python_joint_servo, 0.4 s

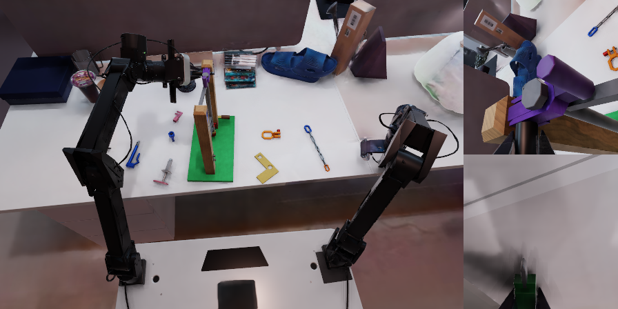R joints -39 115 84 -51 13 -109, 294 -574 14, -8 -26 -96, 95 -32 0, 11. L joints -11 118 125 -47 55 86, 485 72 307, 27 -89 -37, -71 7 -70, 15. Camera -145 8 863, 52 -3 -85, -8 -100 -2
right.servo_j([-0.672, 2.009, 1.459, -0.894, 0.226, -1.907])
right.gripper.move(0.011)
left.servo_j([-0.196, 2.057, 2.177, -0.825, 0.957, 1.492])
left.gripper.move(0.015)

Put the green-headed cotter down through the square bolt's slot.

right.servo_j([-0.663, 1.972, 1.513, -0.987, 0.227, -1.898])
right.gripper.move(0.000)
left.gripper.move(0.000)
